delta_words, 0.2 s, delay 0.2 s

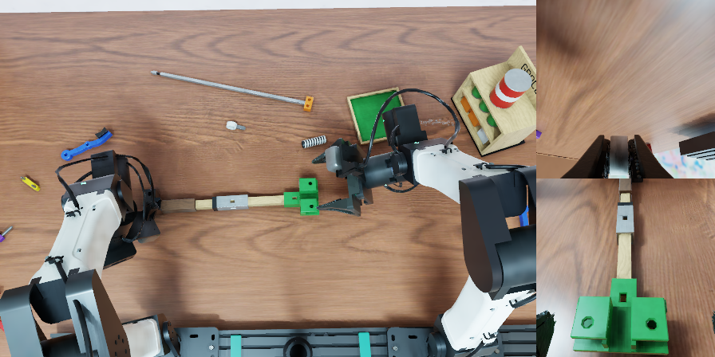R 72 826 278, -90 44 -6, -5 1 100, 93. L -347 835 150, -47 86 -20, 49 7 -87, 9. Camera 905, -3 94 33, 100 4 0

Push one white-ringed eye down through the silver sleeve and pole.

R right 0 tipaway 0 open 1 L right 101 up 48 away 56 tipaway 35 ccw 16 tipright 4 close 9
